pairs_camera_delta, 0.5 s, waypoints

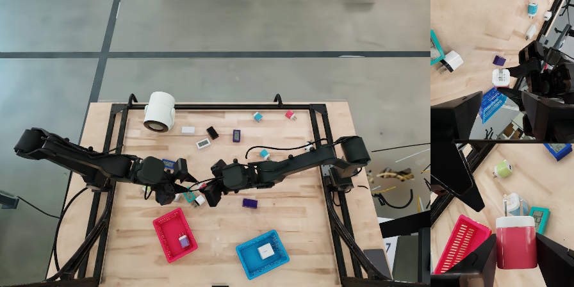R -39 160 914, -83 24 51, 41 -36 84, 28. L -88 143 887, 82 26 51, 54 -65 -54, 53. Camera 1027, 0 -43 -91

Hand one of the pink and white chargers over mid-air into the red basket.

R: position x=+0 y=+0 z=+0 grip=-28 | L: position x=+37 y=+12 z=+26 rotation rx=+0.2 ry=-0.1 rz=+0.2 grip=+1
